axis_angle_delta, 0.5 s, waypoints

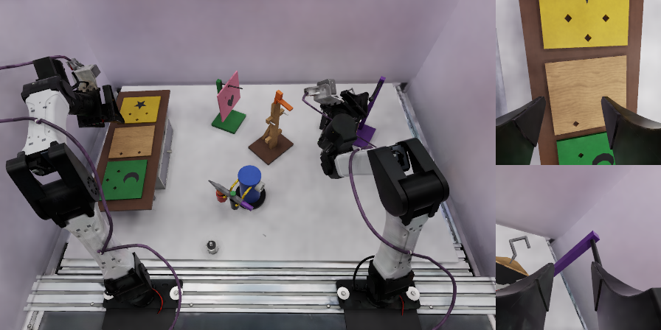R 494 -290 219, 89 -41 21, -43 -56 71, 42. L 451 437 177, 61 -16 -78, 2 -98 21, 64. Camera -133 7 827, 54 2 -84, 1 -100 -3

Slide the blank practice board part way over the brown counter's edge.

right position: -3.3 1.8 -0.6; rotation: 0.16 -0.22 0.96 1.2; gripper: 4.2
left position: -0.6 0.9 -3.1; rotation: 0.09 0.90 0.42 1.6; gripper: 6.4
